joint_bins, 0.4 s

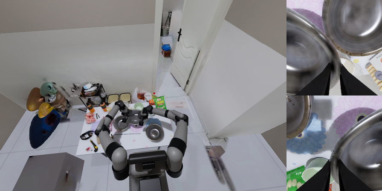R joints -71 26 -79 -87 -29 -15 -66, 453 -10 128, 12 -2 -99, 28 96 2, 13. L joints -58 30 -51 -72 -78 -72 -37, 504 149 126, 12 -3 -99, 28 96 0, 15. Camera -105 17 1197, 63 -4 -78, -10 -99 -3

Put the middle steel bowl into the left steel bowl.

129 115 131 136 127 124 125 0 128 143 125 120 134 132 129 0
